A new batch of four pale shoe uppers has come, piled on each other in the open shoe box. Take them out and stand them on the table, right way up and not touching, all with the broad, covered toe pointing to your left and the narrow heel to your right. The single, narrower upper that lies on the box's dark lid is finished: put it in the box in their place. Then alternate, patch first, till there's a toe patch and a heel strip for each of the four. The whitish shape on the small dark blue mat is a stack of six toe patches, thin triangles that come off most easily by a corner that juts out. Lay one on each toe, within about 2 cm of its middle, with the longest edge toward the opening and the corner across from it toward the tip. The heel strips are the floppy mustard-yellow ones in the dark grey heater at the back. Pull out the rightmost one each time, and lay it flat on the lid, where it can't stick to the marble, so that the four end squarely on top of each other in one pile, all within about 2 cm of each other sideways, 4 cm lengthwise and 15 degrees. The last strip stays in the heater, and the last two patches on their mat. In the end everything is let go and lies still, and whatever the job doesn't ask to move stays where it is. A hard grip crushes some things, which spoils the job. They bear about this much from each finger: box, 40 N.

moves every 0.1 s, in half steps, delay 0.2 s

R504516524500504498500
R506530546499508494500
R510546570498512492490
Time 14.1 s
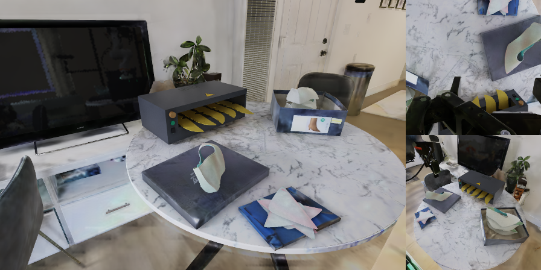C527 R584491401475597496414476455088e662426302

R514556587498516490490
R519558598497518488492
R515540581499514490500
R515536581499514488494
R513534583499514488494
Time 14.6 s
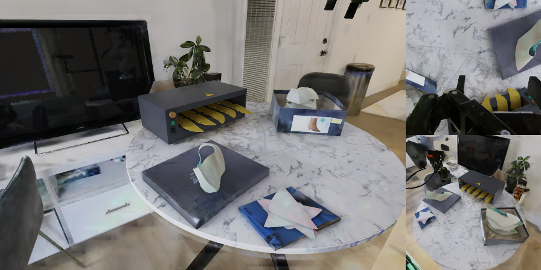C527 R586502413478598495410478463078e656424310

R515540591499516488494
R516532577499514490500
R517536580499514488494
R516538585499516488494
R516542593499518488494
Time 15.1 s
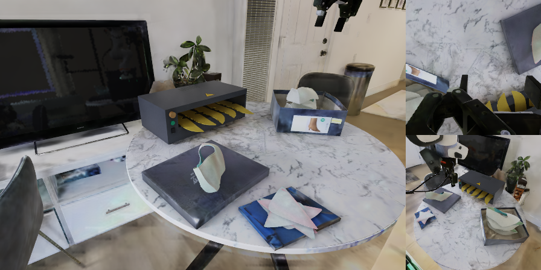C527 R587509425483598495407482469068e649422321

R514532577499514490500
R515536581497514488494
R516538585497514488494
R516542595497516488495
R515534581499514490500
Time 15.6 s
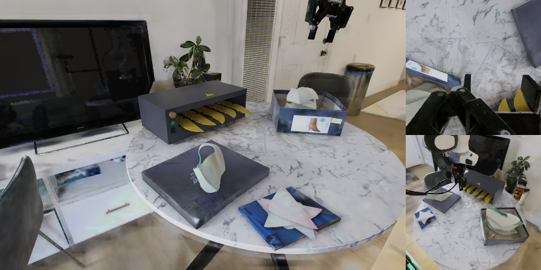C527 R589516435486599494404485476059e642422331

R515538583499514488494
R514540585497516488494
R516544593497518488494
R514534579498514490500
R513538581498514490494
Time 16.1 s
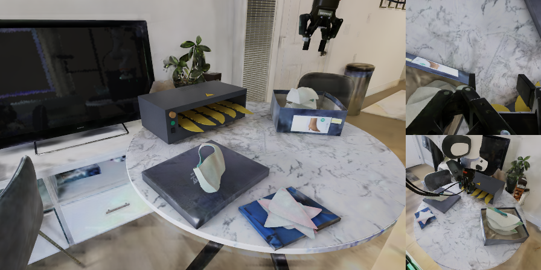C527 R591525449491599492402490485053e635425344

R512540586498516490494
R511542592496518491495
R509532576496514493500
R510536578496514491494
R508538579494516491494
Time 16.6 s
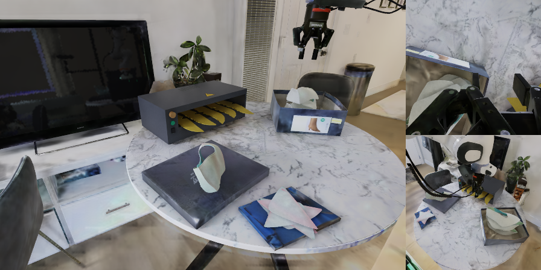C527 R594534462495600492401495492047e628431357

R509542584492518492494
R507532568492514494500
R506536573490516494494
R505538577490516494494
R505540585490518494495
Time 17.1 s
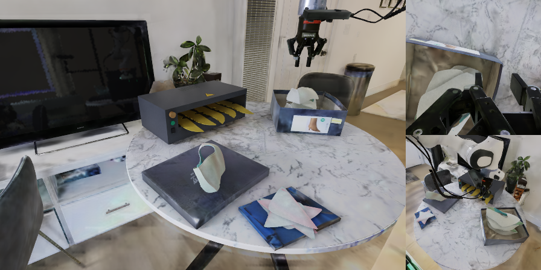C527 R595541472499599490400499498040e624439368

R503532569491516496500
R503534569491516496495
R502530565491514498495
R502526564493514498495
R500524558493514498500
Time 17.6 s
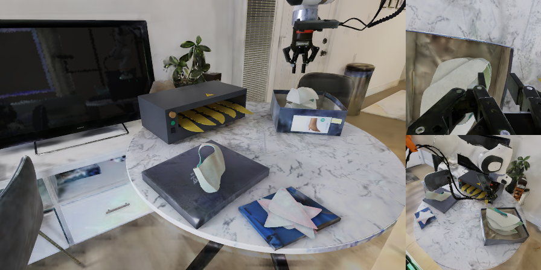C527 R597549484502599486400502505029e620449379

R500520549493512498500
R497510536496510499500
R497506530496508499500
R498502525496508499500
R498500523496508499500
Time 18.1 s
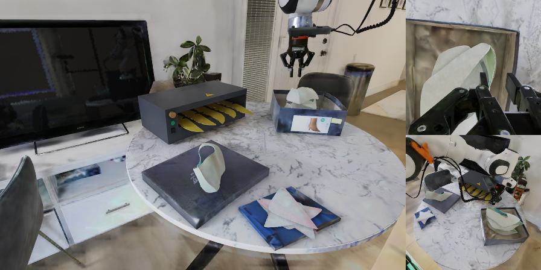C527 R598554491503599484401505510029e619459387

R500502523496508501500
R500504523496508501500
R499504521496508501500
R500502516496508501500
R497500513496506501500
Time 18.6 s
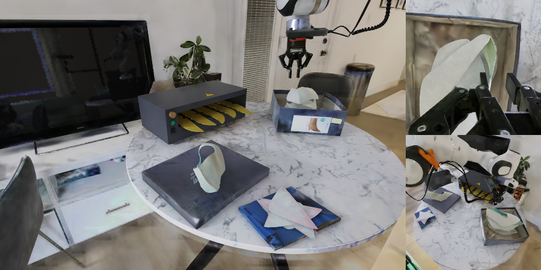C527 R598556495504599483401506512029e619465390

R498496507496506501500
R497494505496506501500
R497492503497506503500
R498490500497506503500
R498492500
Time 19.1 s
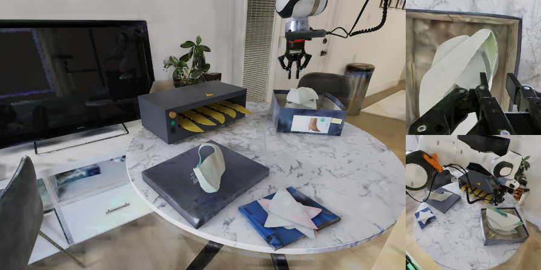C527 R598556496504598482401506513029e619467392

R500496500
hold
hold
hold
hold
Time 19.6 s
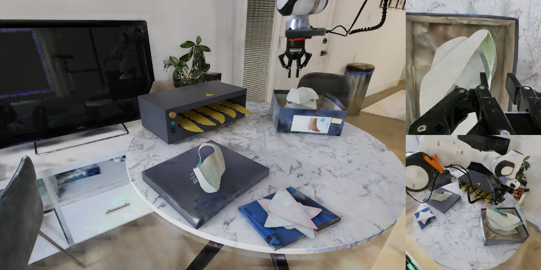C527 R598555496502598482401505515029e620468393

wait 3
R500520498
R499540494501500498500
R499568490
R501590487
R501580489
